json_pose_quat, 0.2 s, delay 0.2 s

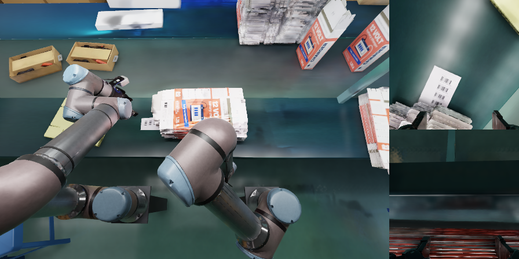R 314 3 29, 89 -3 -46, 3 100 -1, 87. L 441 313 128, 10 -37 -92, 90 44 -8, 87. Camera -3 2 907, 39 1 -92, 1 -100 -1
{"right": {"position": [0.314, 0.003, 0.029], "rotation": [0.519, 0.008, 0.854, -0.012], "gripper": 0.087}, "left": {"position": [0.441, 0.313, 0.128], "rotation": [0.145, 0.512, 0.836, -0.135], "gripper": 0.087}}

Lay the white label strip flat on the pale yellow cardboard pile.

{"right": {"position": [0.315, 0.003, 0.031], "rotation": [0.521, 0.010, 0.853, -0.011]}, "left": {"position": [0.419, 0.305, 0.044], "rotation": [0.196, 0.640, 0.718, -0.193]}}
